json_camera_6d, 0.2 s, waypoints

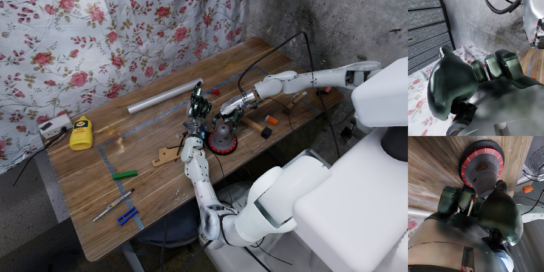R 93 -28 1140, -25 95 20, 94 29 -20, 68, tips 35 -119 246, 38 -202 247, 37 -138 147, 59 -137 142, 72 -143 123. L -10 -202 1043, 40 -80 -45, 1 -49 87, 75, tips -42 130 233, -40 219 230, -9 153 138, 12 156 132, 27 165 118. Camera 1002, 0 -59 -81
{"right": {"position": [0.093, -0.028, 1.140], "rotation": [0.247, -0.133, 0.960, 0.937, 0.286, -0.202], "gripper": 0.068, "thumb": [0.035, -0.119, 0.246], "index": [0.038, -0.202, 0.247], "middle": [0.037, -0.138, 0.147], "ring": [0.059, -0.137, 0.142], "little": [0.072, -0.143, 0.123]}, "left": {"position": [-0.010, -0.202, 1.043], "rotation": [0.918, 0.353, 0.184, 0.012, -0.486, 0.874], "gripper": 0.075, "thumb": [-0.042, 0.130, 0.233], "index": [-0.040, 0.219, 0.230], "middle": [-0.009, 0.153, 0.138], "ring": [0.012, 0.156, 0.132], "little": [0.027, 0.165, 0.118]}}

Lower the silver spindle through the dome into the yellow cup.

{"right": {"position": [0.094, -0.034, 1.138], "rotation": [0.247, -0.133, 0.960, 0.937, 0.286, -0.201], "gripper": 0.070, "thumb": [0.035, -0.119, 0.246], "index": [0.038, -0.202, 0.247], "middle": [0.037, -0.138, 0.147], "ring": [0.059, -0.137, 0.142], "little": [0.072, -0.143, 0.123]}, "left": {"position": [-0.010, -0.202, 1.043], "rotation": [0.917, 0.353, 0.185, 0.011, -0.487, 0.873], "gripper": 0.078, "thumb": [-0.042, 0.131, 0.233], "index": [-0.040, 0.219, 0.230], "middle": [-0.009, 0.153, 0.138], "ring": [0.012, 0.156, 0.132], "little": [0.027, 0.165, 0.118]}}
